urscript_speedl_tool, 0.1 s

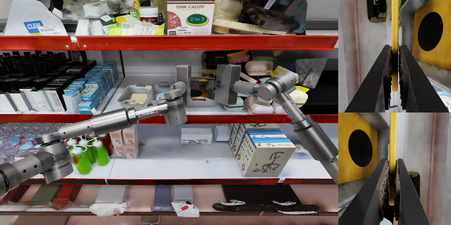R 185 288 697, -35 25 90, -1 -97 26, 6. L 90 288 695, 27 25 93, 1 96 -26, 6. Base. Camera 746, 0 55 83, 100 0 0

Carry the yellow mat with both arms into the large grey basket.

speedl(in_tool([-0.005, -0.020, 0.022, 0.00, 0.05, -0.01]), a=5) # right
rq_move(254) # right
speedl(in_tool([-0.010, 0.024, 0.021, 0.00, 0.00, 0.00]), a=5) # left
rq_move(255) # left
set_base([0.000, 0.000, 0.00])
